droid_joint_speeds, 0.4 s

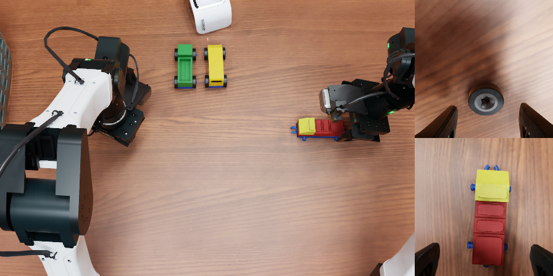R joints -9 114 79 -61 -24 -101, 348 -235 65, 0 41 -91, 100 1 1, 70. L joints -5 116 75 -51 -1 21, 350 211 30, -2 0 -100, -47 -88 0, 44. Camera 24 60 916, 33 -3 -94, -4 -100 2

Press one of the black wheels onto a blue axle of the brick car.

[-0.03, 0.10, 0.09, -0.08, -0.06, -0.02, 0.26, 0.00, 0.00, 0.00, 0.00, 0.00, 0.00, 0.55]
